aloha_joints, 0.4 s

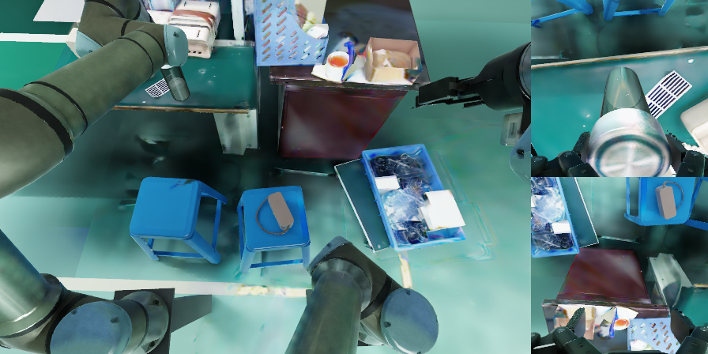R joints 45 -127 112 -95 -70 -41, 371 -359 422, 46 2 -89, 0 100 2, 88. L joints 76 -63 84 -132 -90 -2, 755 261 194, 33 -7 -94, 19 98 0, 77. Camera 75 -22 793, 39 -3 -92, -4 -100 1
[1.332, -1.093, 1.474, -2.309, -1.566, -0.038, 0.87, 0.783, -2.217, 1.948, -1.653, -1.230, -0.707, 1.00]

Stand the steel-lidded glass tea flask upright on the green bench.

[1.301, -1.039, 1.412, -2.299, -1.560, -0.052, 0.42, 0.783, -2.217, 1.948, -1.653, -1.230, -0.707, 1.00]
